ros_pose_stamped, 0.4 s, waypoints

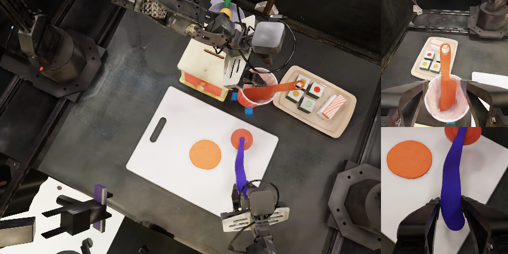R -103 -143 60, 59 42 -69, 59 -81 1, 27. L 149 -66 180, 16 -79 -60, -98 -17 -4, 47. Camera -137 -9 707, 18 8 -98, 43 -90 0
right_pose: {position: {x: -0.1028, y: -0.1431, z: 0.0602}, orientation: {x: -0.872, y: -0.288, z: -0.377, w: 0.117}}
right_gripper: {position: 0.0273}
left_pose: {position: {x: 0.1487, y: -0.0664, z: 0.1798}, orientation: {x: 0.678, y: -0.582, z: 0.356, w: 0.275}}
left_gripper: {position: 0.0471}

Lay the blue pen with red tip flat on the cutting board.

right_pose: {position: {x: -0.1073, y: -0.1430, z: 0.0382}, orientation: {x: -0.870, y: -0.288, z: -0.381, w: 0.123}}
right_gripper: {position: 0.0000}
left_pose: {position: {x: 0.1503, y: -0.0834, z: 0.1758}, orientation: {x: 0.673, y: -0.582, z: 0.363, w: 0.275}}
left_gripper: {position: 0.0481}
